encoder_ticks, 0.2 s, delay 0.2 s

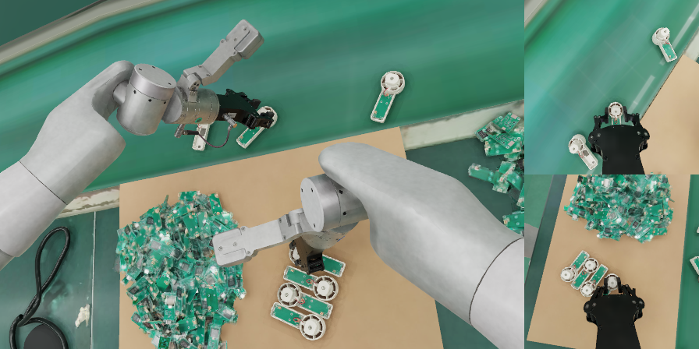R joints 67 31 -101 -85 24 15 50, 335 -1 49, -20 44 -87, 91 42 0, 22. L joints -64 19 86 -48 -60 43 -14, 590 102 46, 33 -27 -90, -65 -76 -1, 34. Camera 296 -193 707, 23 37 -90, 12 -93 -36
2805,2399,895,1085,2317,2217,2614,22,1324,2259,3021,1502,1363,2540,1888,34

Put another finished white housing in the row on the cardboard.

2789,2391,889,1097,2312,2210,2602,0,1330,2245,3028,1531,1368,2527,1877,30
